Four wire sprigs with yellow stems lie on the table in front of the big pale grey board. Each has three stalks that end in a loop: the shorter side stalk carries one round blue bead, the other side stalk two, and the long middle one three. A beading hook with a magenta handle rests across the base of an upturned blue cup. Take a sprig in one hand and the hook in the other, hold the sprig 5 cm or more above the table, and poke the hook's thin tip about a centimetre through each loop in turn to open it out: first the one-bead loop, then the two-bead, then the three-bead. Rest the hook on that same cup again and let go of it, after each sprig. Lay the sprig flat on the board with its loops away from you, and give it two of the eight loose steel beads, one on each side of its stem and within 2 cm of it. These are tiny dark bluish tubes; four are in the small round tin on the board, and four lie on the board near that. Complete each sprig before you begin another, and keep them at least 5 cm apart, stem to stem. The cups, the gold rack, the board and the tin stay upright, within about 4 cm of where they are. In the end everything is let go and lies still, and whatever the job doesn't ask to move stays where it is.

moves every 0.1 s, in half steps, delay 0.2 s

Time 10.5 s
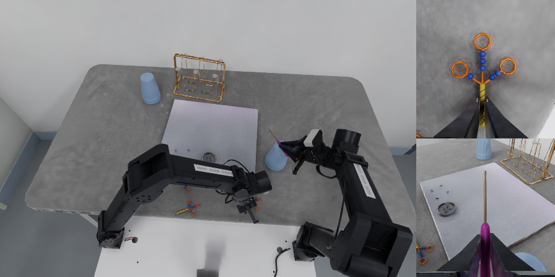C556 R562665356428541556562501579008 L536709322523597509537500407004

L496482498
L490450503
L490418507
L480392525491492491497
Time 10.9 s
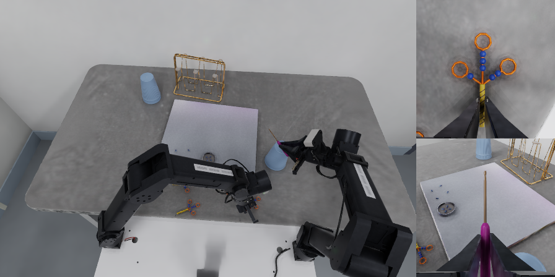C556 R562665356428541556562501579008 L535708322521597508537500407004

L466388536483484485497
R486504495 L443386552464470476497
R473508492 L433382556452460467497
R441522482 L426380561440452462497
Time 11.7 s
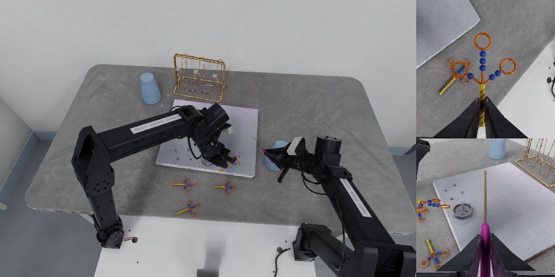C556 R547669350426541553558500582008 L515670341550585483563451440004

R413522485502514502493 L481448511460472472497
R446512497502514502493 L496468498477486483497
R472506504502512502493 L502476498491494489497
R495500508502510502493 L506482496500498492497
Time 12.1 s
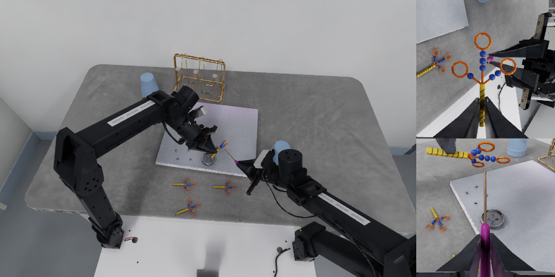C556 R526675343426542552558500582008 L509660346569567474562426475004

R502498508502508502493 L504484498502500494497
R504500508502506502493 L504484500502500494497
R504498506 L502484498
R504498506 L502486498
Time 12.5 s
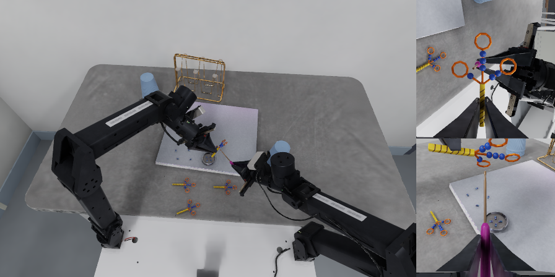C556 R524676343427542554560500580008 L509660346572565474561424479004

R504500506 L502492500
R502498504
hold
hold
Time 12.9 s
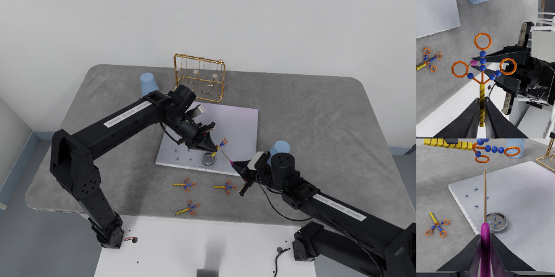C556 R524676343427541555561500579008 L509658346573564474560423478004

hold
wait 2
R498502498
R494504496
R492504497
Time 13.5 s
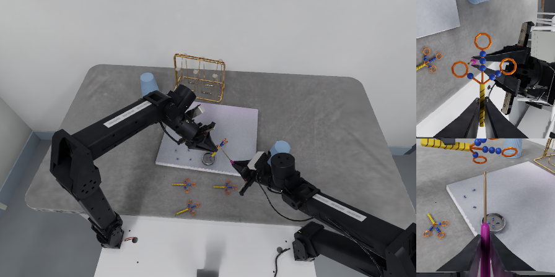C556 R524676344428541556562500579008 L509658346573563474560423478004

R490504499
R486494507
R481486515
R479478517
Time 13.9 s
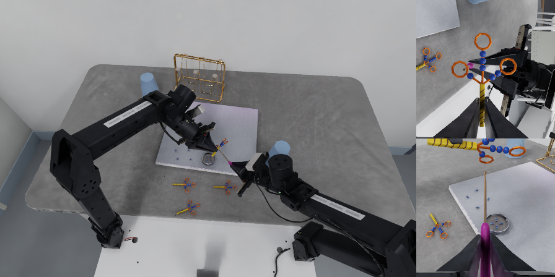C556 R522676343428541556561500579008 L509658346573563474560423478004

R483480515
R491488509
R496498504
hold
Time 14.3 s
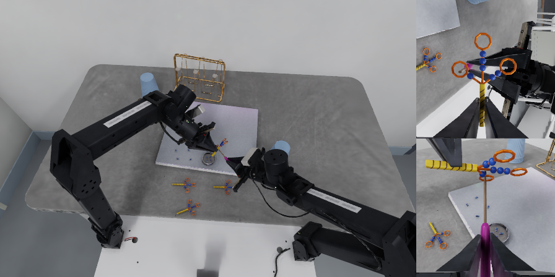C556 R519673346428540556561500579008 L509658346573563474560423478004

hold
hold
hold
R504502498
R508508494
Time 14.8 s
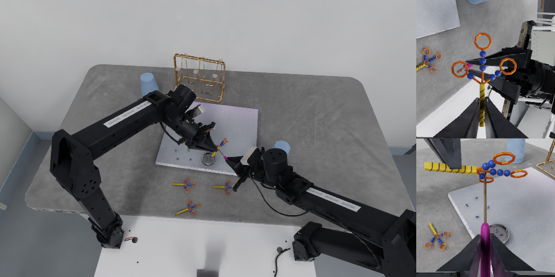C556 R519673346428541556561500579008 L509658346573563474560423478004

R515514489
R523518485
R531494484
R535474486
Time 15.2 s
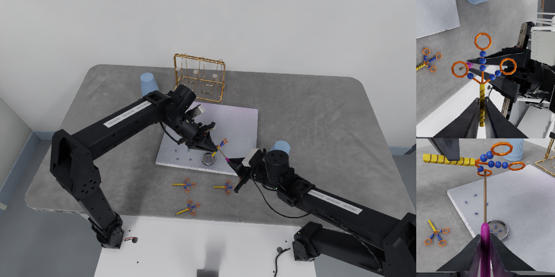C556 R521674345428541557562500578008 L509658346573563474560423478004

R535470486
R529468488
R515480491
R502490496
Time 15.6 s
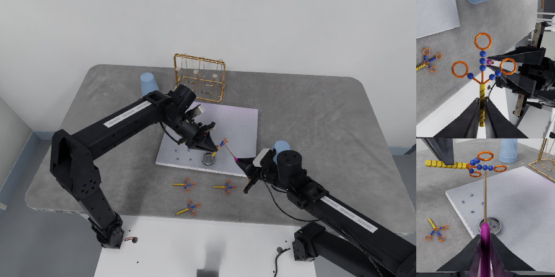C556 R527670343429540558563501578008 L509658346573563474560423478004

R490492505
R483482511
R485482511
R489486509
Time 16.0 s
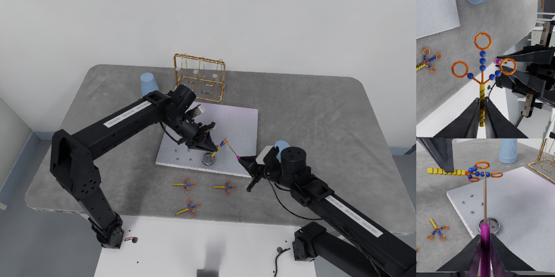C556 R528667343429541557562501578008 L509658346573563474560423478004

R494494506
R496496502
R498496500
R500496502
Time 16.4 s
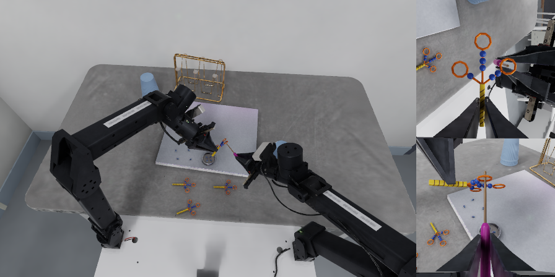C556 R526665345428541556562500579008 L509658346573563474560423478004

R500496502
R500496500
R498496500
hold
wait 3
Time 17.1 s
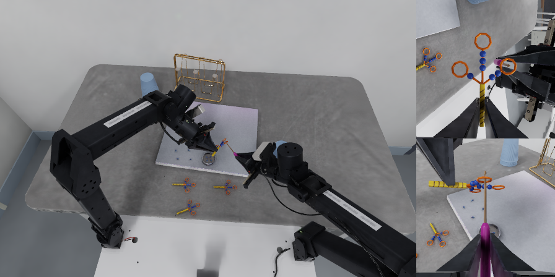C556 R526665345428541556562500579008 L509658346573563474560423478004

hold
R504504496
R508508494
R515518489
R519526487
R512532501
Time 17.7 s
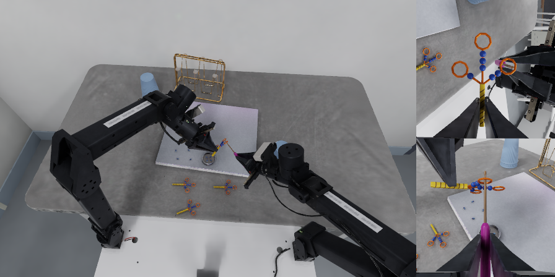C556 R526665344428540557562500579008 L509658346573563474560423478004

R505534516
R501532524
R499528524
R497516516
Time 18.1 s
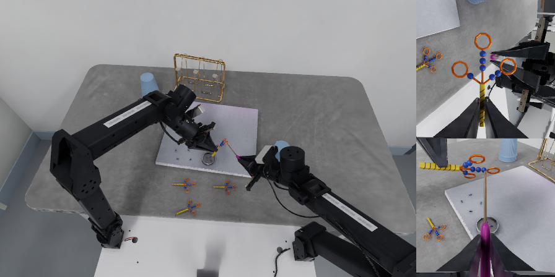C556 R528670345428541556562501578008 L509658346573563474560423478004

R497506508
R491494509
R483486513
R485486513
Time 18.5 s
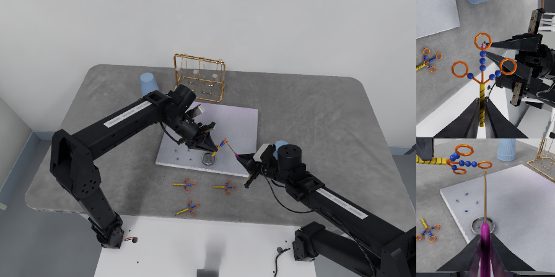C556 R527672348428541556562501578008 L509658346573563474560423478004

R491494511
R498500506
R502504502
R502506500
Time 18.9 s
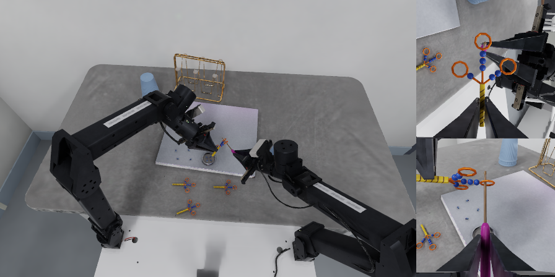C556 R524669350427540556561500579008 L509658346573563474560423478004

R502506500
R502506500
R504506500
R502506500
R502504500
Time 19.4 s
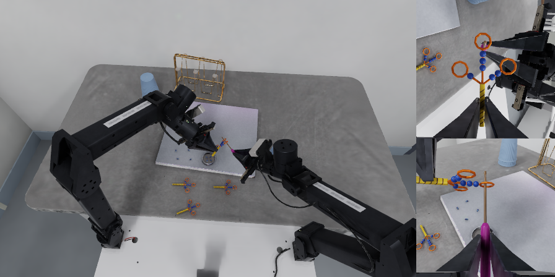C556 R524669350428540556561500579008 L509658346573563474560423478004

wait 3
R506506496
R511512491
R519520485
R521522479
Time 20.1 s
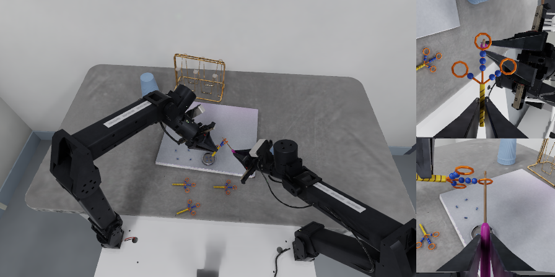C556 R525670350428541557562500578008 L509658346573563474560423478004

R528514492496502496493
R532506506491504491493
R560504526479514479493
R580504537468520470493
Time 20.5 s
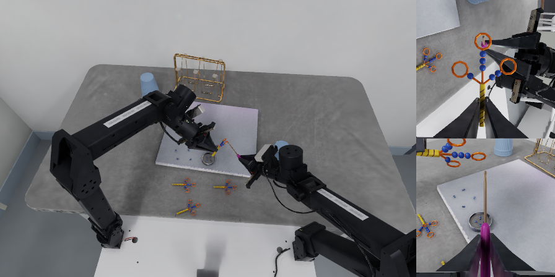C556 R530674349431544557564502577008 L509658346573563474560423478004

R603508546455528461493
R615516545449530457493 L500502502502500502497
R619516545451530459493 L507518518507494514497
R615516541456526463493 L512534533512488525497
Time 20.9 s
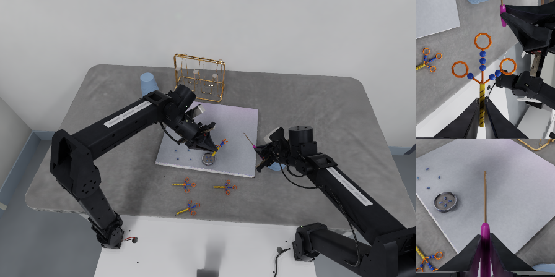C556 R547673358450567555577504564008 L509658346573563474560423478004

R592516532468516474493 L522566563519478545497
R572518524479508483493 L530588588526468561497
R539530510490502493493 L533604604533462572497
R516536505 L529610608535458578497
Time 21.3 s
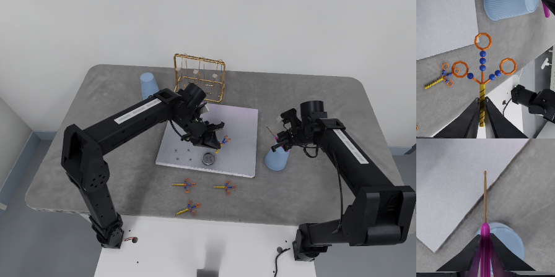C556 R566675367474587542587501550008 L513665354561578486574437477004

R502534502 L525608607533460572497
R500528502 L521606605528462568497
R498514502 L511592585521472551497
R498506500 L502584564514480537497
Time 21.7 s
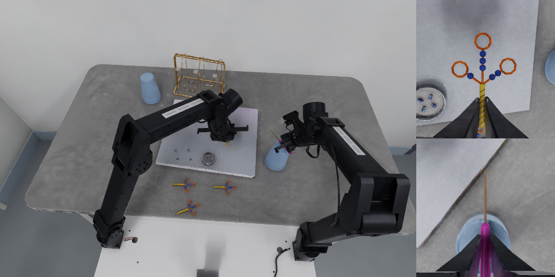C556 R570681367477589540587501548008 L522684374523596514597479487004

R498504500 L494566534507490522497
R498504498 L493560518505494512497
R498504498498498500517 L492546506502496506497
R498504498498498500517 L494540506
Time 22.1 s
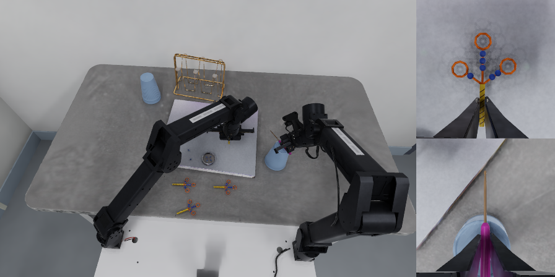C556 R570682368477589540587501549008 L524699384503597523600498495004

R498502498498498500513 L490528505
L490518505
R503492492 L490512503500498506497
R505480488 L490512503500498506497
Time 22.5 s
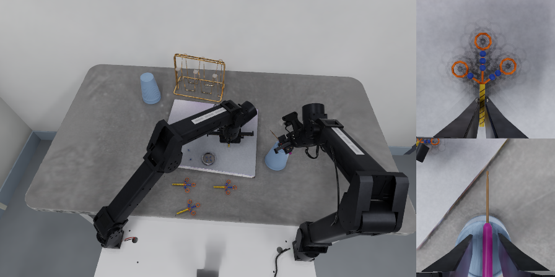C556 R570682368476588540587501549023 L525703384503597523600498496004

R511456477 L488512503500498506518
R514434473 L490506503500498504518
R510444473 L494504500500498504513
R505462478 L496504498
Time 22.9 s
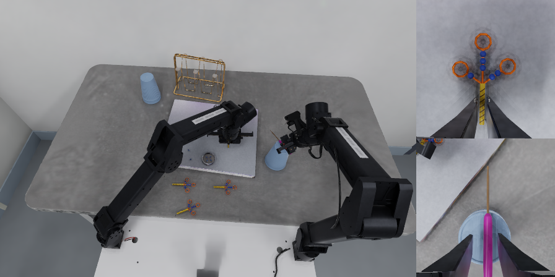C556 R572677365477589539587501549023 L524704385502597523600499496013

R499480488
R498490496
R496494500
R496494500
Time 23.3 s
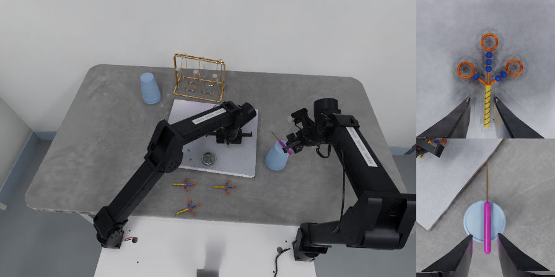C556 R573671361478589539587500549023 L523705385500597523600501497020

R496494502
R496494502
R498494500
hold
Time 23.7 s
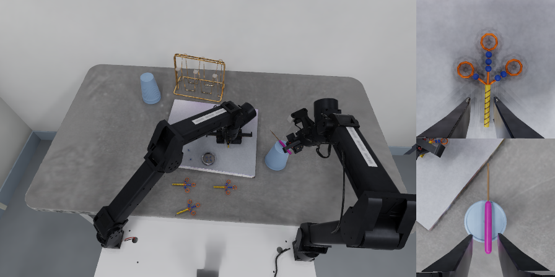C556 R573671361477589539587501549023 L523705385500597523600501497020

hold
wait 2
L500494500
L500488500
L492478497500496500500
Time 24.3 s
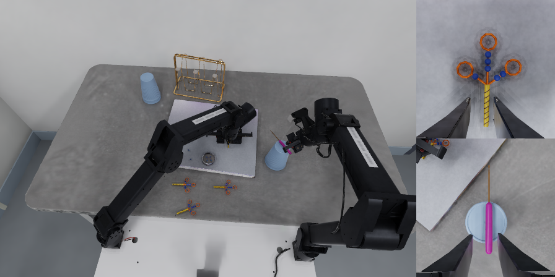C556 R573671361477589539587501549023 L523705385500597523600501497020

L484474495498492500500
L449476485494476498500
L418486477492460497500
L384494473488440495491
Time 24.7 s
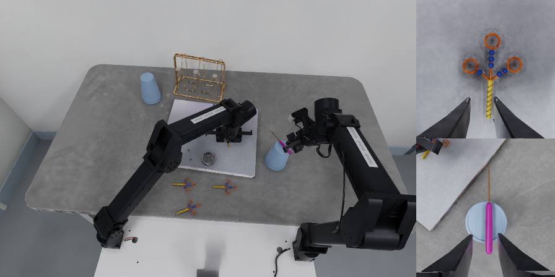C556 R573671361477589539587501549023 L521701384499597522600501500020

L370496468486428493491
L376496468486430493494
L392498471488438493500
L431498478492458495500
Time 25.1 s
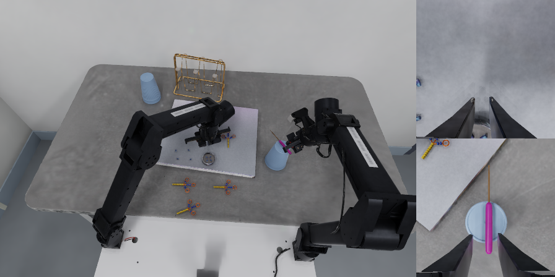C556 R573671361477589539587501549023 L499700378492599513593502536012

L459498485496474496500
L485500491498488496500
L494500494498494498500
hold
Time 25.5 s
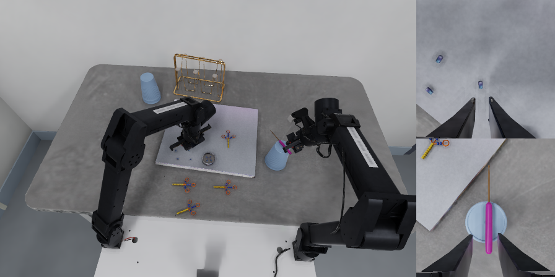C556 R573671361477589539587501549023 L486699374491599507582503558012

hold
hold
L496500502
L494500506500496498500
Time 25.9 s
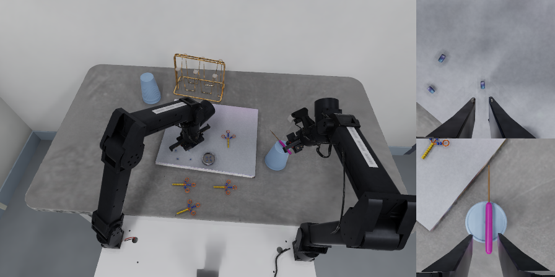C556 R573671361477589539587501549023 L486699374492599507581503559012

L493508508500494498500
L493518508500494498500
L494530504
L498538500
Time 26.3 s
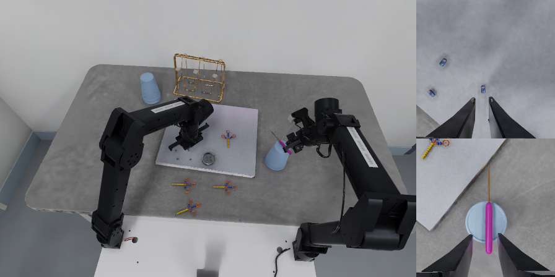C556 R573671361477589539587501549023 L485700375492599507579502561012

L500530500
L500518500
L500508500
L500506500
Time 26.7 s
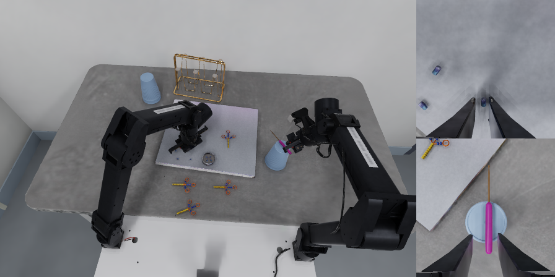C556 R573671361477589539587501549023 L484705375492599507579502562012

L500506500
L500506500
L500506500500500500489
L500506500500500500489
L496504496
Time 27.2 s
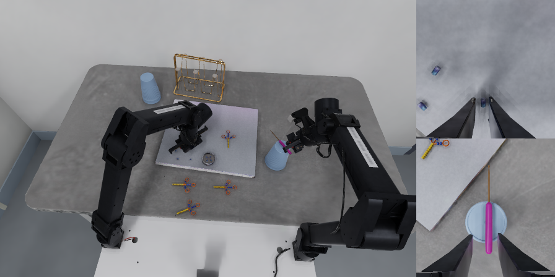C556 R573671361477589539587501549023 L484705376493599507579501562007

L496504496
L496504496
L496496496
L496486496
L512472501500508502498
L526458504502516502498
L569462518510540501498
L600474524514560503498
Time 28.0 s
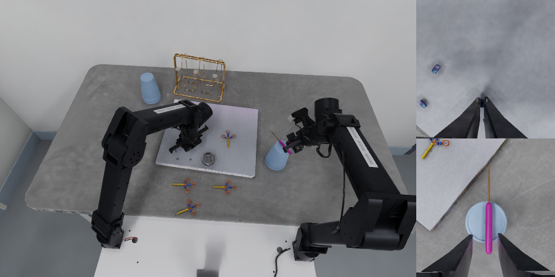C556 R573671361477589539587501549023 L485704376493599507579502561003

L626486528516578505498
L636488534518584507498
L614494529516572507498
L587500521512560505498
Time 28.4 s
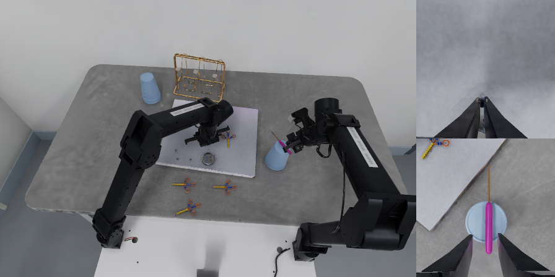C556 R573671361477589539587501549023 L505701381496599516596499528003

L545506515508536503498
L523510513506520502498
L513506509506508500498
L510502507506504498498
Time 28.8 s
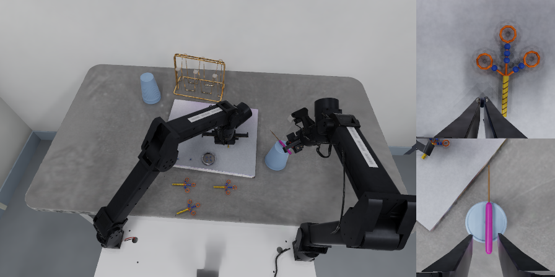C556 R573671361477589539587501549023 L519704383499598522600502496003

L508498505
L508498503
L508498503
L508498503
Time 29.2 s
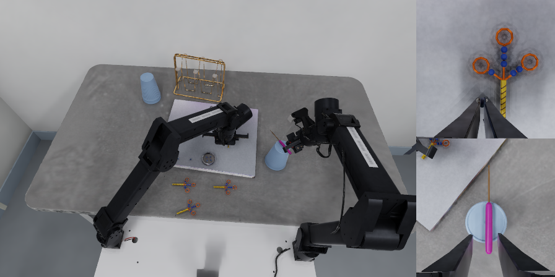C556 R573671361477589539587501549023 L519705384499597523600502495003

L508496501
L508496501
L506498502
L504498500
L504498500
hold
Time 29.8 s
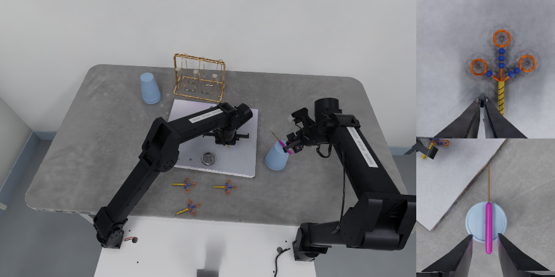C556 R573671361477589539587501549023 L520705384500597524600502494003

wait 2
L502498500498500500514
L502498500498500500509
L498500498498500500506
hold
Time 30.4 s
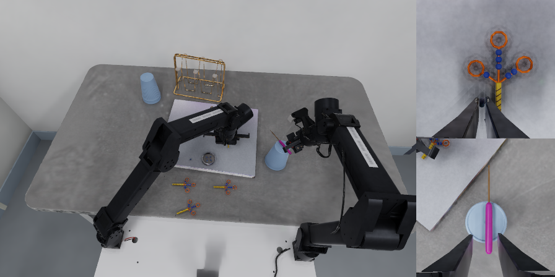C556 R573671361477589539587501549023 L520705385500597524600501494009

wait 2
L498492498
L498484498
L492470495500504500500
L486456497502508500500
L457462483498528502500
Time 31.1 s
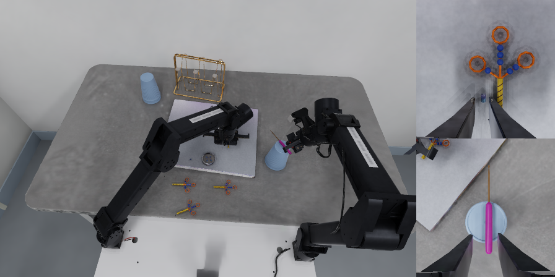C556 R573671361477589539587501549023 L520704383499597522600502493012

L428480468494544504500
L399492454490566505500
L386492445488580503500
L395492448490578501500
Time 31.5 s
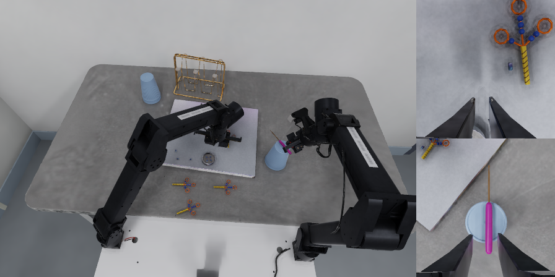C556 R573671361477589539587501549023 L509700377501599517596504474012

L409496456492572500500
L442500472496552498500
L467500484498534498500
L490498499502516498500
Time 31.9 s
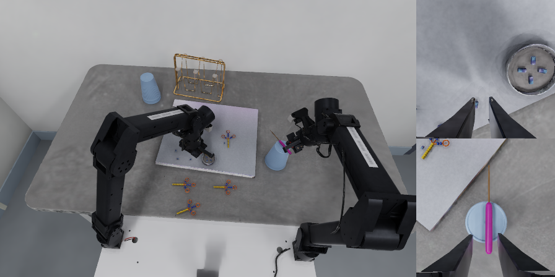C556 R573671361477589539587501549023 L489700366504600506576501435012

L500496502502506498500
L502494506
L502494506
L502494506
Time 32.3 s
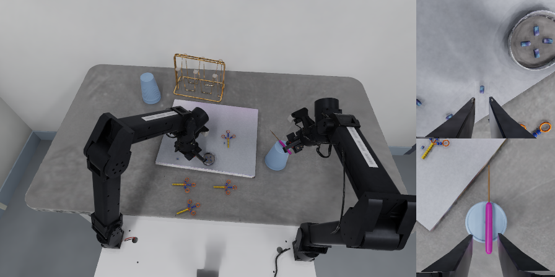C556 R573671361477589539587501549023 L486700364504600504569500427012

L502494506
L502494504
L502496504
L502498502
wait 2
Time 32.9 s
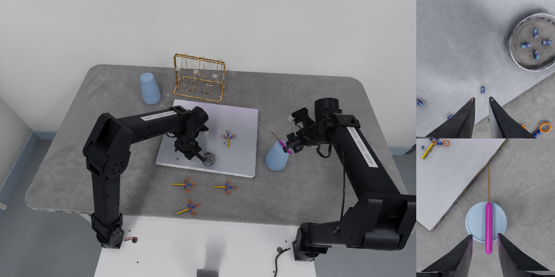C556 R573671361477589539587501549023 L486700365505600505568500427012

L502504502500502500500
L502510502500504500500
L502524502500506500500
L502538502500506500500
L500536498
L498526498
L500514498
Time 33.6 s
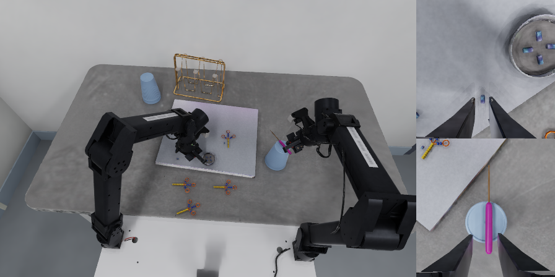C556 R573671361477589539587501549023 L487704366506600506566500425012

L498508498
L498506498
L498506498
L498506498500500500488
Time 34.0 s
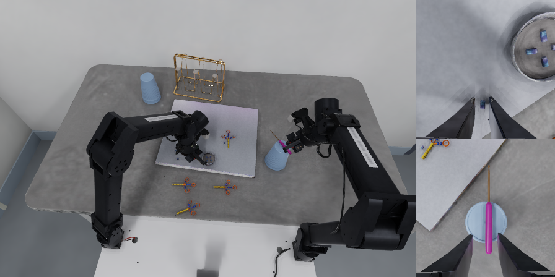C556 R573671361477589539587501549023 L487705366506600506566500425012

L498506498500500500488
L500506494
L500506494
L500506494
